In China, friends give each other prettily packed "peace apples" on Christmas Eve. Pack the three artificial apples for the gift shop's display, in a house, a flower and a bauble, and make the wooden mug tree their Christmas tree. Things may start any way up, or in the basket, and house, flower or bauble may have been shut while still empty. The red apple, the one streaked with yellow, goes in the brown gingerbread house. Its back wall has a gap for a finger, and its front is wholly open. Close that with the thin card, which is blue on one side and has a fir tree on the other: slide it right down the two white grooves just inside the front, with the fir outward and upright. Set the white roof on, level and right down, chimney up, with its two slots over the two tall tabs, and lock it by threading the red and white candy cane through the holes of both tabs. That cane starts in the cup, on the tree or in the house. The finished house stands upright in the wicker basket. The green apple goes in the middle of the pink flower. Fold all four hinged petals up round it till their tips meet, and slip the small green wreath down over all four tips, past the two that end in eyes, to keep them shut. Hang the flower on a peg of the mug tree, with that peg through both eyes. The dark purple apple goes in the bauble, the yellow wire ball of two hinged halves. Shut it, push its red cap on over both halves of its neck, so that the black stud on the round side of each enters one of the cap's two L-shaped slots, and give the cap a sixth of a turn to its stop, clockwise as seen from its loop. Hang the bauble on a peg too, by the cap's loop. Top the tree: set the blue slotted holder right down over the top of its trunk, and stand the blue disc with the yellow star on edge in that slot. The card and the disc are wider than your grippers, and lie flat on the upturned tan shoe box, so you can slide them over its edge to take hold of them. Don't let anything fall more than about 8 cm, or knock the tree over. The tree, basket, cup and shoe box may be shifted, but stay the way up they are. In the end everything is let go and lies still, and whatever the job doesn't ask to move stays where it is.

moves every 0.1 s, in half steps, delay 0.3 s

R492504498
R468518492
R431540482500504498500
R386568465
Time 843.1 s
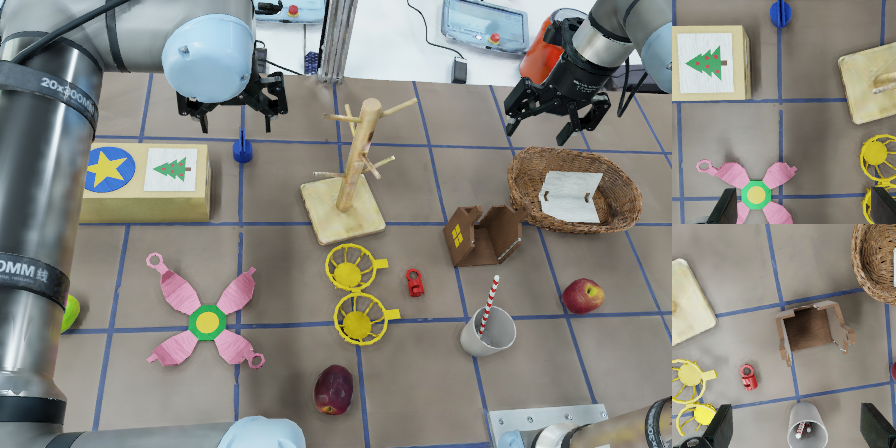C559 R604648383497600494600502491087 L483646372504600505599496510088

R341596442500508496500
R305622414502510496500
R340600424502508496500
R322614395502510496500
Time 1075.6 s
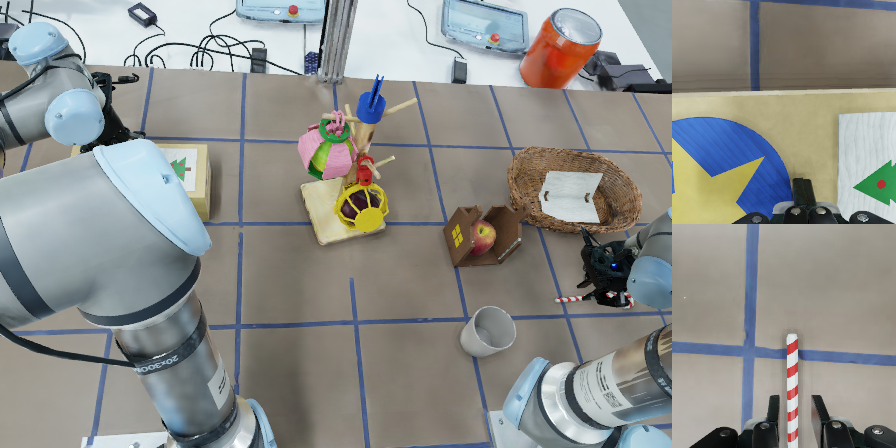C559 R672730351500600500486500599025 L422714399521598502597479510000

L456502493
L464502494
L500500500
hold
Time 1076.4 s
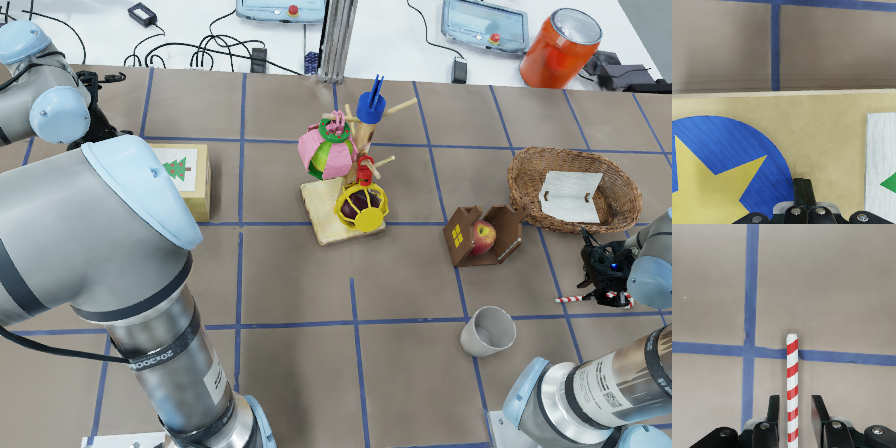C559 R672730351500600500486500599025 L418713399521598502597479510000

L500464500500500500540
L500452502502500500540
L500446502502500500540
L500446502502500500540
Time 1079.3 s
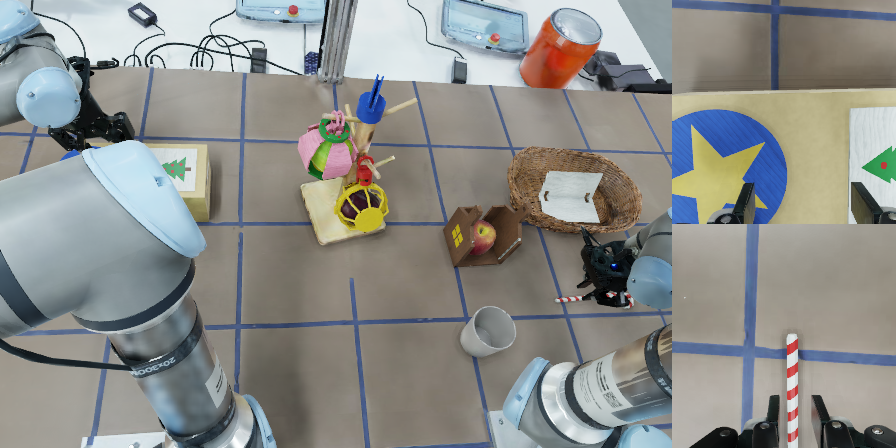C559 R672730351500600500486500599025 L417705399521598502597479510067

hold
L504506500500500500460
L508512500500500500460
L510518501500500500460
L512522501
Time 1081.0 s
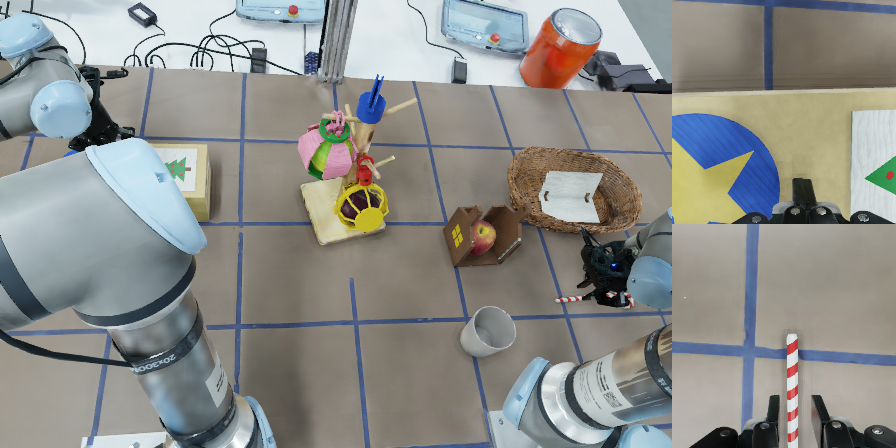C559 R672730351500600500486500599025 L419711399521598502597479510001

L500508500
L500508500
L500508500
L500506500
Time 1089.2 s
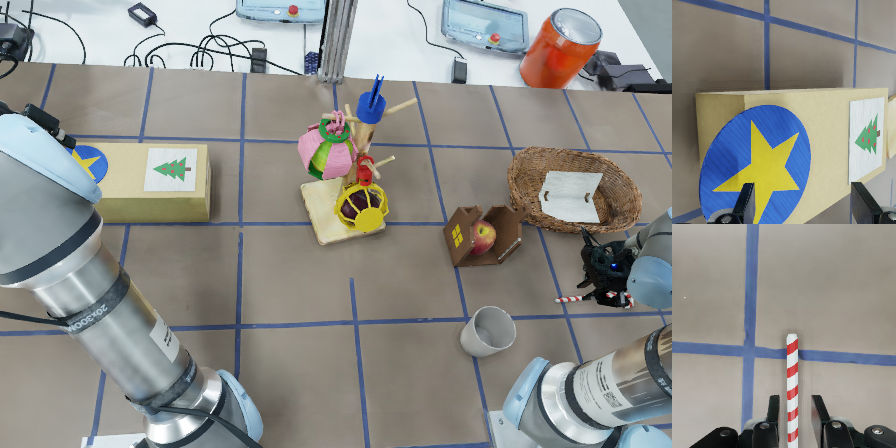C559 R672730351500600500486500599025 L394702396571570507570429508067

L466492498501498476500
L468496498501498476500
L470498498501498476500
L470502498504500474500
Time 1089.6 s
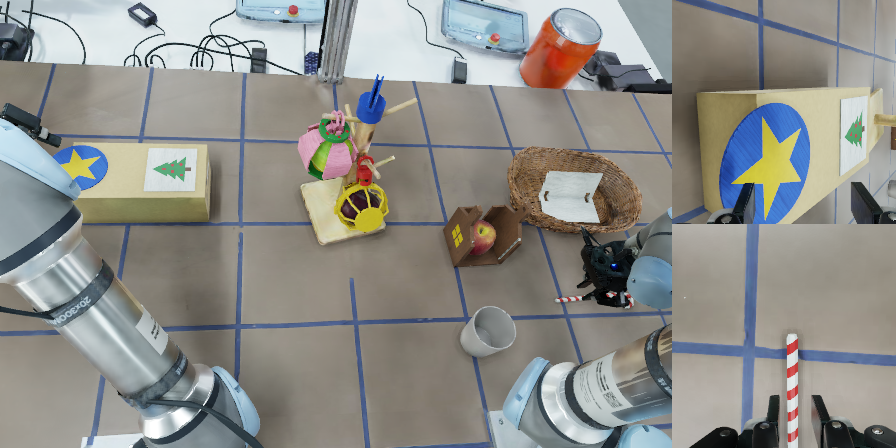C559 R672730351500600500486500599025 L389701396579561508561421507067

L472502498504500472500
L476502499503500478500
L478502499503498478500
L480504499503498478500
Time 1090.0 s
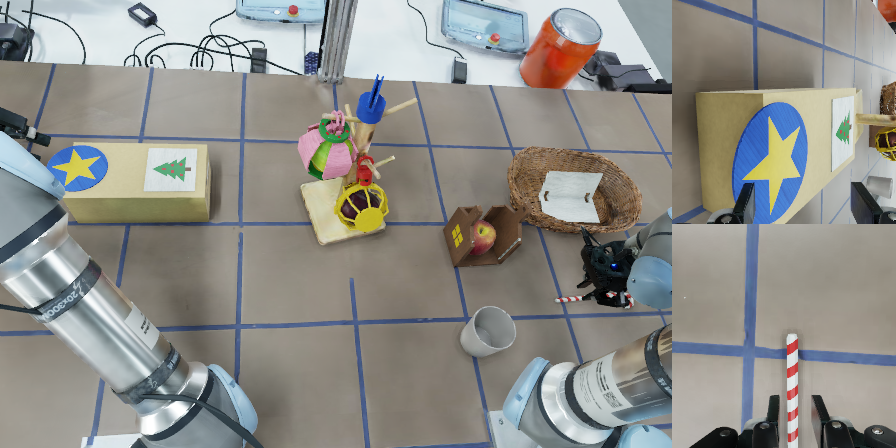C559 R672730351500600500486500599025 L386702396584554508553416506067

L482504499503498478500
L482506499501500480500
L484506499501500480500
L486504499501500482500
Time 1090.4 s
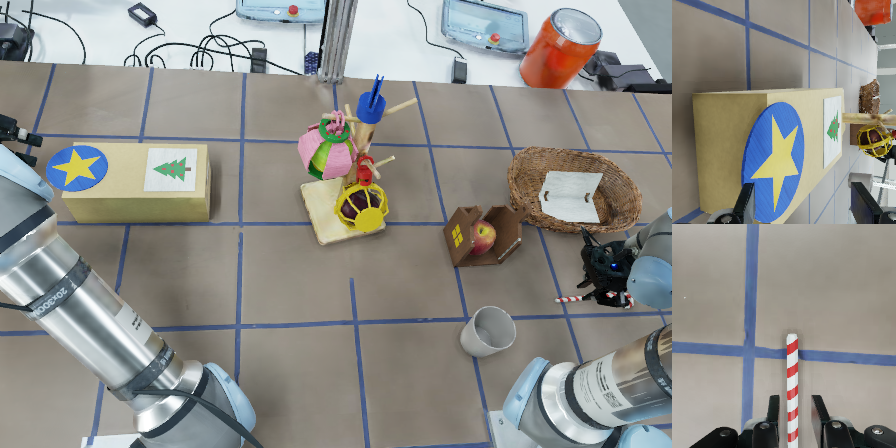C559 R672730351500600500486500599025 L384703395589545509545411505067

L488504499501500484500
L488504499503498486500
L490504499503498488500
L490502499503498488500
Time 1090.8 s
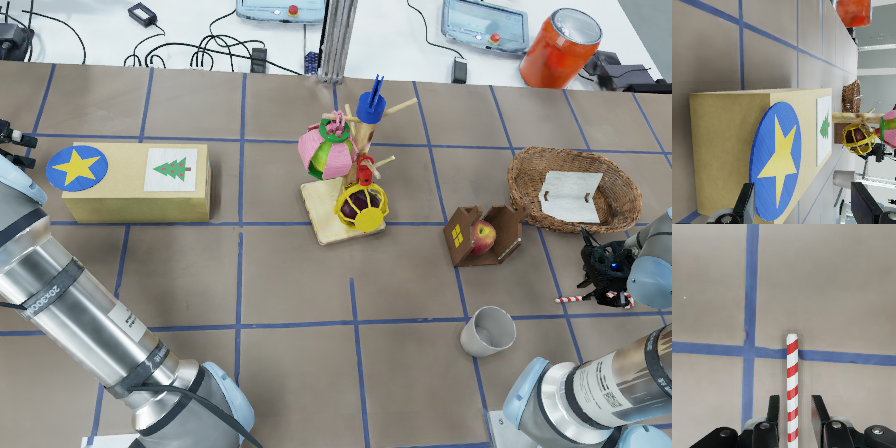C559 R672730351500600500486500599025 L382704395592538509538408504067

L490502499501500490500
L492502500501500490500
L492502500501500490500
L492502500501500490500
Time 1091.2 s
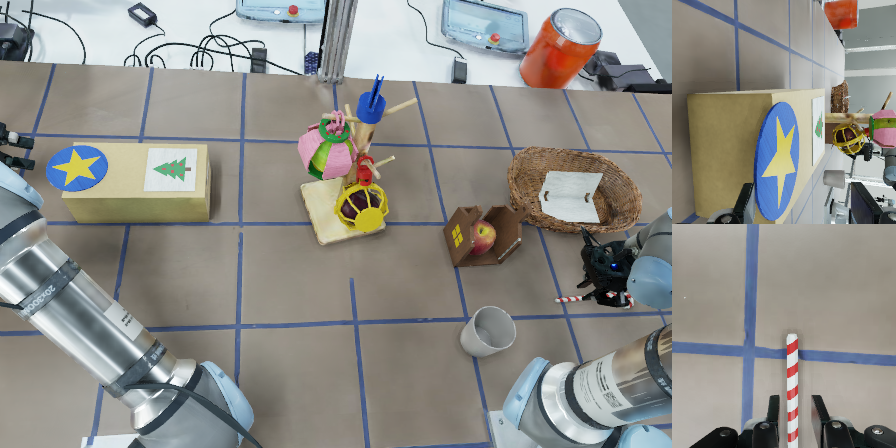C559 R672730351500600500486500599025 L381704395594533510533406504067

L492502500501498490500
L492502500501498490500
L492502500501498490500
L492502500501500490500
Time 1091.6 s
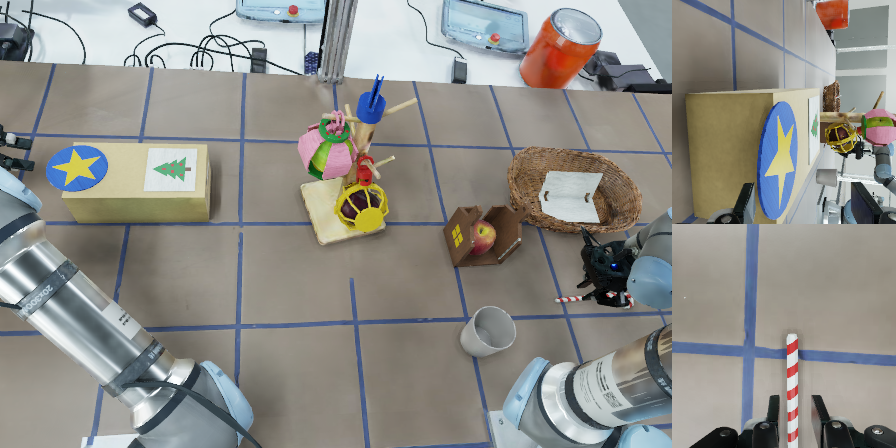C559 R672730351500600500486500599025 L381705395595529510529404503067

L492502500500500492500
L492502500502500492500
L494500500502500494500
L496500500
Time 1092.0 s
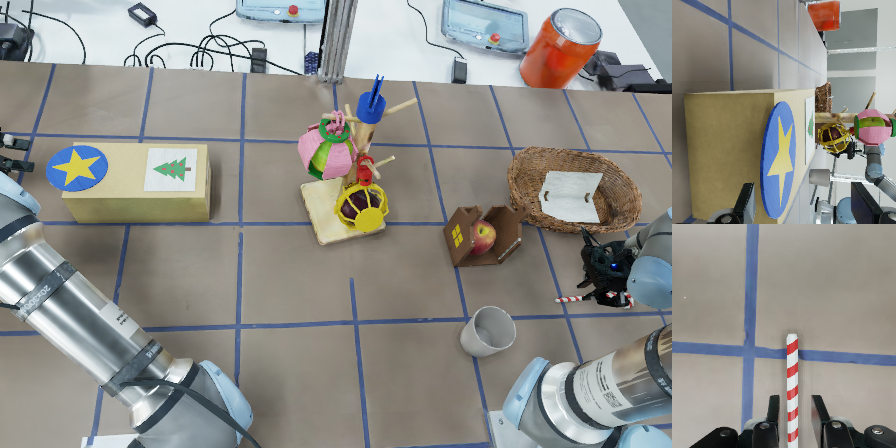C559 R672730351500600500486500599025 L380706395596525510525403503067

hold
hold
hold
hold
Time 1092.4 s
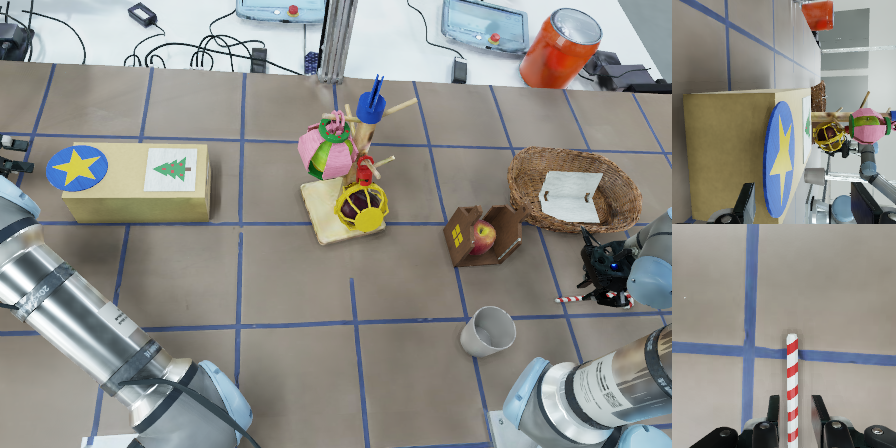C559 R672730351500600500486500599025 L380706395597523510523403502067

hold
hold
hold
L512502501
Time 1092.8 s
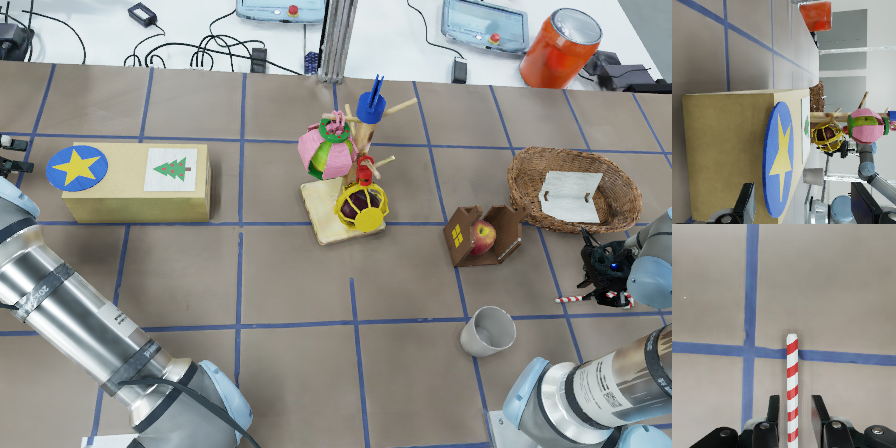C559 R672730351500600500486500599025 L379706395597523510522403502067

L522504503
L534506504
L544506507
L548508507
L550508507
L548508507
L546506505498500500500
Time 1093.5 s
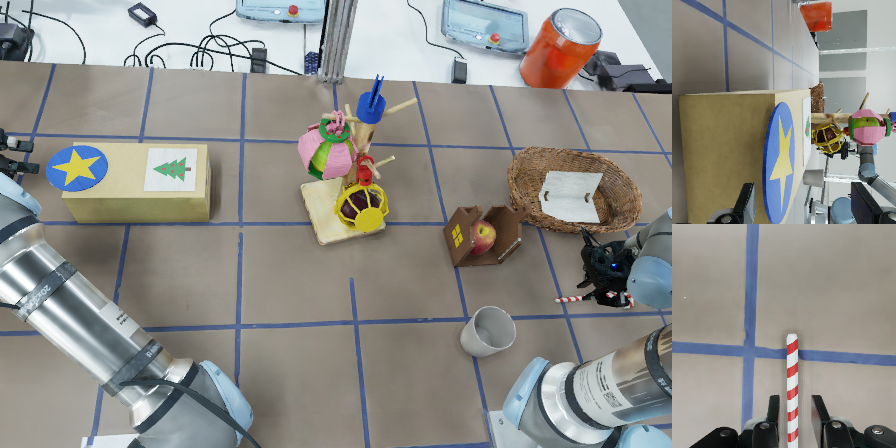C559 R672730351500600500486500599025 L384707395597523510522403503067

L542506504
L530504504498500500460
L520502503500500500460
L512500503500500500460
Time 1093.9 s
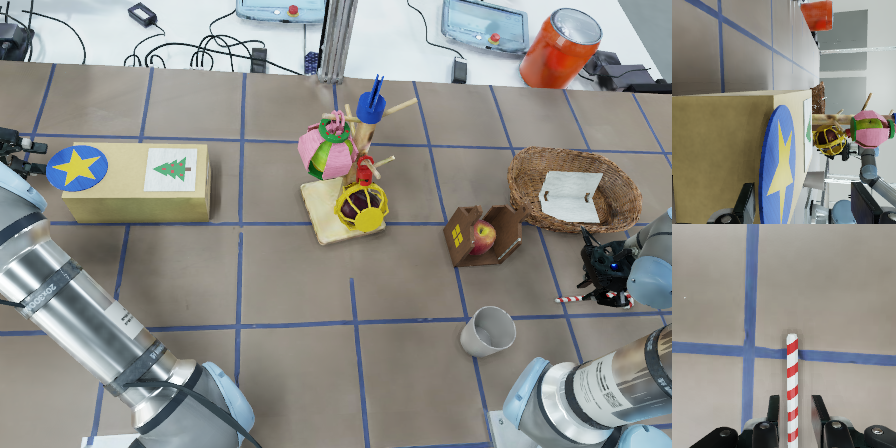C559 R672730351500600500486500599025 L389708396597522510522403503067

L508498502
L506498500500500500460
L504496500500500500460
L504496500500500500473
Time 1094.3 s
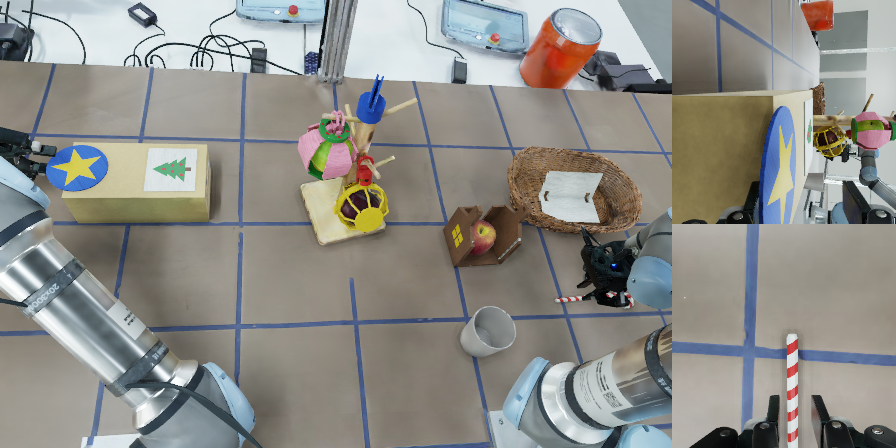C559 R672730351500600500486500599025 L391709396597522510522403503035

L502498500500500500474
L500498500500500500481
L500500500500500500493
hold
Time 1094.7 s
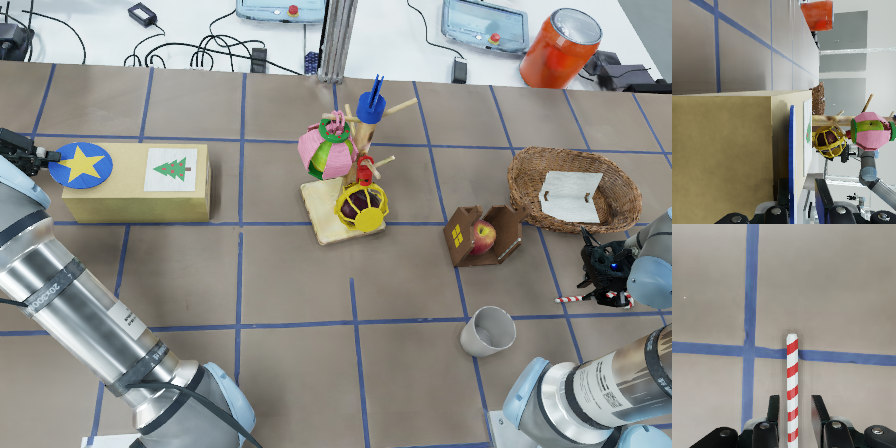C559 R672730351500600500486500599025 L391708396597522510522403503006

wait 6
L496488500
L492478500
L490466499
L488458499
L486454497
